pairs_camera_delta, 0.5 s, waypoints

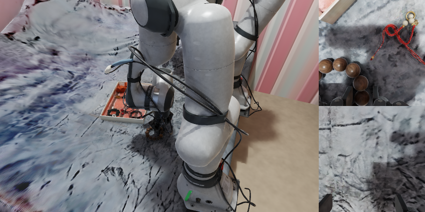R 105 -375 1276, -1 76 66, 30 -62 72, 89. L 7 123 1005, -2 75 66, 80 -39 46, 33. Camera 767, 0 -76 -66

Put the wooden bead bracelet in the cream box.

R: position x=+0 y=+0 z=+0 grip=+1 | L: position x=-1 y=-4 z=+3 rotation rx=+0.4 ry=+0.0 rz=+0.0 grip=-33
